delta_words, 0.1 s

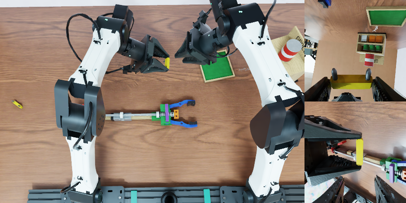R 65 682 379, -68 73 0, 73 67 -13, 33. L 14 727 386, 84 52 -13, 7 12 99, 41. Camera 905, -3 94 33, 100 4 0

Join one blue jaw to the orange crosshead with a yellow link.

R right 3 down 3 cw 1 close 1 L right 1 up 3 tipaway 1 close 41
